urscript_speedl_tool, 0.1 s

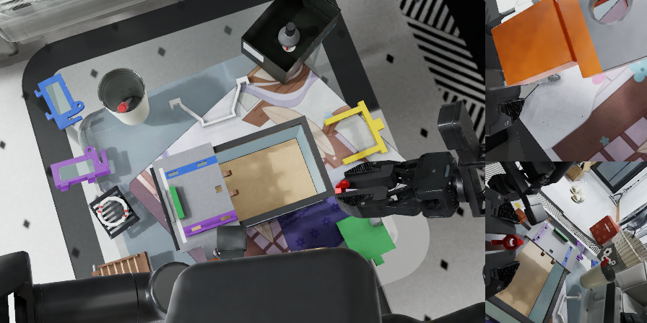R 158 909 152, -85 52 3, 33 50 80, 19. L -17 1155 -50, 1 98 -18, 100 0 3, 18. Camera 1174, 0 98 21, 100 0 0

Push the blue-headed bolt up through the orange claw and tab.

speedl(in_tool([0.000, 0.000, 0.000, 0.00, 0.00, 0.00]), a=5) # right
rq_move(255) # right
speedl(in_tool([-0.021, 0.001, -0.095, 0.00, 0.00, 0.00]), a=5) # left
rq_move(255) # left
